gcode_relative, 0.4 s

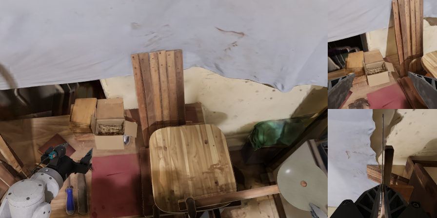R 159 -462 17, 92 39 -4, -2 -4 -100, 2. L 357 293 151, 78 -24 -57, -28 -96 2, 83. Camera 23 35 974, 49 -2 -87, -6 -100 -1

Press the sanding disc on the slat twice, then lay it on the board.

T1 G91 G1 X12.7 Y14.9 Z40.4 A-14.5 B-4.8 C3.2 S0.0
